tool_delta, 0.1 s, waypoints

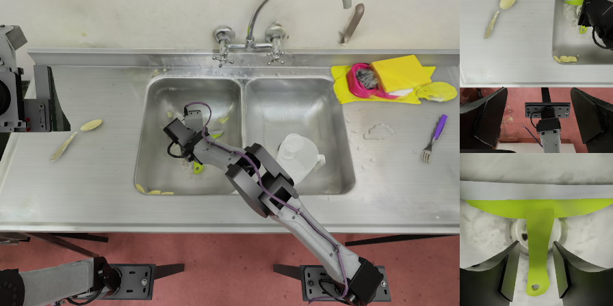R -123 858 370, -9 83 56, 99 3 11, 44. L -341 402 223, 0 89 46, 100 0 0, 87. Camera 870, 0 92 38, 100 0 0

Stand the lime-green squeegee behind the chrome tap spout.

R497501503501499499499 L500500500
